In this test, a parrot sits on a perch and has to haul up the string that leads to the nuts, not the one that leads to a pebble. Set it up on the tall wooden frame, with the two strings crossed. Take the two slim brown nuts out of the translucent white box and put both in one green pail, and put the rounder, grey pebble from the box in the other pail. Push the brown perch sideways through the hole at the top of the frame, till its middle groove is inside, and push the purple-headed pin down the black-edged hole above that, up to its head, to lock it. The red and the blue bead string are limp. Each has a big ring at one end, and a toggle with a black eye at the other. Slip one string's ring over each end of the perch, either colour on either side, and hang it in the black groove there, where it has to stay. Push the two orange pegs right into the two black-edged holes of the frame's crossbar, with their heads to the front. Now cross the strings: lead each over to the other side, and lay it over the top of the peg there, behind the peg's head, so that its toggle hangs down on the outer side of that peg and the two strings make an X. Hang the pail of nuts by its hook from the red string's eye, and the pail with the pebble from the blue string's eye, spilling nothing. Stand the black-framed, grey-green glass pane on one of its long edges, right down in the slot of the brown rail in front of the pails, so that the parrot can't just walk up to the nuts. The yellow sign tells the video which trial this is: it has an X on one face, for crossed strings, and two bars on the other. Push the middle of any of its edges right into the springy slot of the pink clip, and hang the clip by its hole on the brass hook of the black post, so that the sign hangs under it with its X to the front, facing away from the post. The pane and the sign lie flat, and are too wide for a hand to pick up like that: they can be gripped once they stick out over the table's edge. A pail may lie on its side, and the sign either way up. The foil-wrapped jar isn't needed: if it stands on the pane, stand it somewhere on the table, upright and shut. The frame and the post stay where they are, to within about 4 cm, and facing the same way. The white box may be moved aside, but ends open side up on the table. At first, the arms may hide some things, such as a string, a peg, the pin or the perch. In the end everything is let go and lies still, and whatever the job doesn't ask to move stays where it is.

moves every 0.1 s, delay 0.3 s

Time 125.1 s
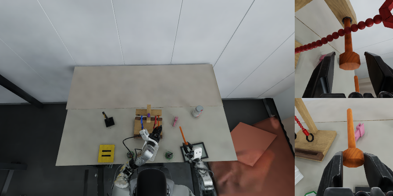C563 R559745295470532590595517526023e578726210 L521730318543521588549413497036e471751257

L493499493
L488497487
L486496483
R486500493501495503490 L485497484501502501500
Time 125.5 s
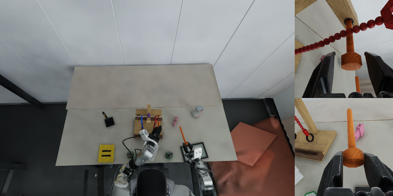C563 R559745295470532590595517526023e578726210 L520730318542521588549413498036e471751257

R472501486501491506490 L486498487501502503500
R461501481502487508490 L487499489501503504500
R471500487501490505490 L492500492
R470500488501490505490 L490502494501503504500
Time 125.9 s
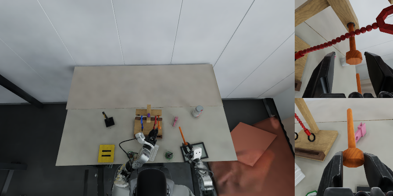C563 R557745294467531589594519528023e578726209 L514729314541521589550414497036e466752254

R465500488501488506490 L486505495501502506500
R458500486501486508490 L483506495502503508500
R455499490500486509490 L481505493502504509500
R454499493499486509490 L477506493503505511500
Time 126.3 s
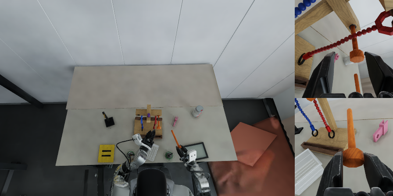C563 R546745289454527585588525540023e576728208 L510729311542521588554416494036e461752253

R454499496498486509490 L475506493503505512500
R455498499495488510490 L474506493503505512500
R456494502493490511490 L474505493504505512500
R455492504491491513490 L473505493504505512500
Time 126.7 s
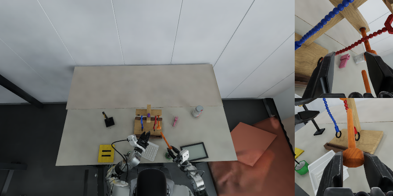C563 R532744288439519577578532554023e575732211 L502732310542524588565425490036e450749250

R469497500492494509490 L483502495503503507500
R471495501490496508490e497508526 L482502496503503508500
R470492504488498507490e494508533 L478504495504504510500
R463486506488498508490 L471507494504504513500
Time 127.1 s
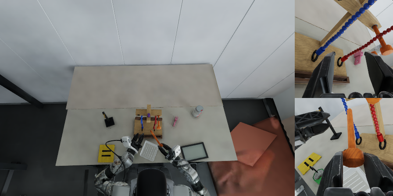C563 R518740291429513570567542561023e574739223 L492735308542527586575436483036e439743243

R462488503485499506490 L467505494505504514500
R462488502485500503490 L462505495506504516500e486475470
R472493499488500501490 L470503498505503513500e492483478
R473494498488501499490 L468501499506503514500
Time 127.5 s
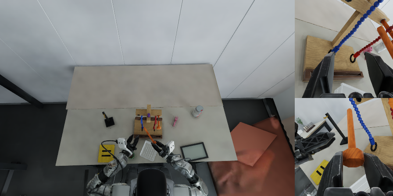C563 R508735295428513568563554557024e572743235 L485737305543529585582447477036e432736236

R471491500487502498490 L465504497506504517500
R473490499490501500490 L468505497505502515500
R487500498493500499490 L469502498506503514500
R497505498497500498490 L470503498505503514500
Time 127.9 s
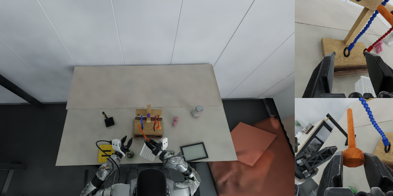C563 R498730296429520568563562548024e565745247 L474740303543532585587462470036e428729227

R497501497 L467506497504502514500
R497500497 L478502499504501510500
R497499497 L480501499503501508500
R496498497 L482501499503500507500
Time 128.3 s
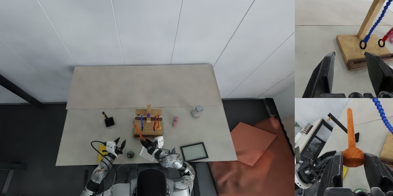C563 R494729297430525567564565542024e559745254 L465743302541534584591478464036e428725221

R497498498 L480502499502500507500
R498499499 L483501499502500506500
L484501499502500506500
Re495503499 L485501499502500505500
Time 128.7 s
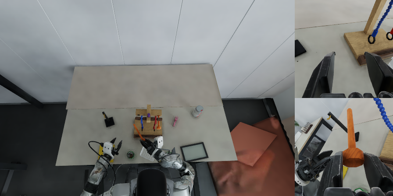C563 R493729296430525567564564543024e559745255 L459744301540535585591488461036e428724218

Re495504498 L485501499501499505500
L485501499501499505500
R502501502 L488501499501499504500
L490500500501499503500
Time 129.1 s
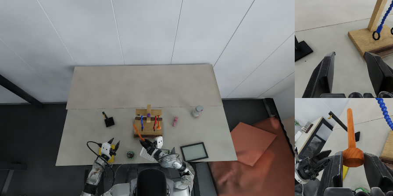C563 R493728296429525566563565543024e559745255 L456745300540535585591494459036e428723217

L493500500
L494500500
L494500500
L494499500
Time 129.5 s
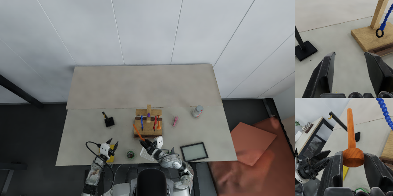C563 R493728296430525566563564543024e558746255 L454745300539536585591497459036e428723216

L495499500
L498499500
hold
hold
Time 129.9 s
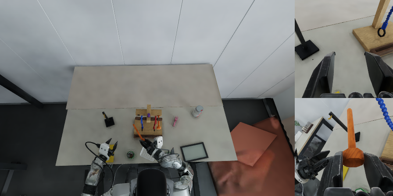C563 R493728296430525566563564543024e558746255 L452745300538536585592498460036e428723216

hold
R500500501499501501490e500501499
R499501504498503502490e498501500
R498501509497506504490e495502501
R497502514495510505490e492502503
R496503517495513506490e489502504
R496504519494515507490e487502505
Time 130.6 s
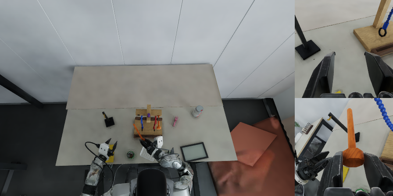C563 R493729297431525567563566541024e557746255 L452745300538536585592499460036e428722216

R495505519494517508490e485502505
R495504517494518508490e484502506
R495504514495518508490e483501505
R494504510496517509490e483501505
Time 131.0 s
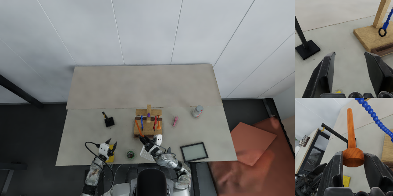C563 R492730303440525576563573526024e553747256 L452745300538536585592499460036e428722216

R494503506497516509490e483501504
R494500502499514510490e483500504
R493498498500513510490e484500503
R494497495501511509490e485499503
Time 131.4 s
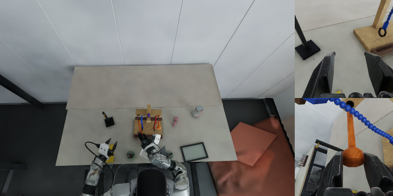C563 R490732307454526585559581507024e547748257 L452745300538536585592499460036e428722216

R493495493502509509490e486499502
R495495493502506508490e489499501
R495495493502504506490e491499501
R497496495502502504490e495499501
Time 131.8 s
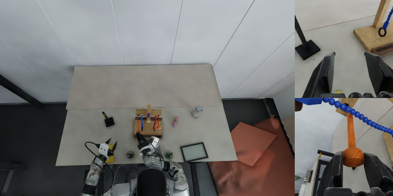C563 R487732307465523591550587498024e542748258 L452745300538536585592499460036e428722216

R497496497502501502490e497499501
R498496498
R498496498
R499496498
